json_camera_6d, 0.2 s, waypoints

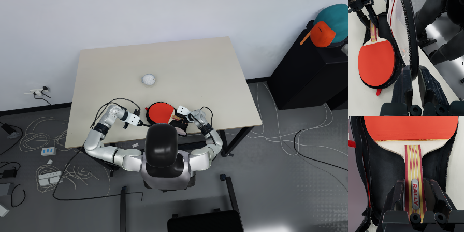R 41 20 1151, -57 14 81, 39 -82 41, 26. L -179 43 1006, 64 38 67, -41 90 -13, 10. Camera 1052, 0 -46 -89
{"right": {"position": [0.041, 0.020, 1.151], "rotation": [-0.722, -0.550, -0.419, 0.387, -0.824, 0.414], "gripper": 0.026}, "left": {"position": [-0.179, 0.043, 1.006], "rotation": [0.653, 0.189, -0.734, -0.408, 0.904, -0.130], "gripper": 0.010}}

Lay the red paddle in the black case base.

{"right": {"position": [0.040, 0.024, 1.154], "rotation": [-0.724, -0.552, -0.414, 0.386, -0.822, 0.420], "gripper": 0.046}, "left": {"position": [-0.179, 0.043, 1.006], "rotation": [0.652, 0.188, -0.734, -0.406, 0.905, -0.129], "gripper": 0.000}}
